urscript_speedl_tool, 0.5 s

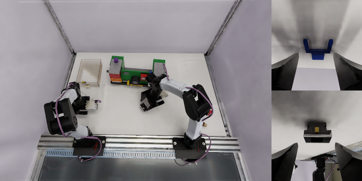R 62 900 408, -22 97 -12, 50 1 -87, 78. L -403 938 394, -9 100 2, 3 2 -100, 72. Camera 956, 0 87 50, 100 1 0

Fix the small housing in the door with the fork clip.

speedl(in_tool([0.000, 0.000, 0.000, 0.00, 0.00, 0.00]), a=5) # right
rq_move(31) # right
speedl(in_tool([-0.001, 0.002, 0.002, 0.00, 0.00, 0.00]), a=5) # left
rq_move(49) # left
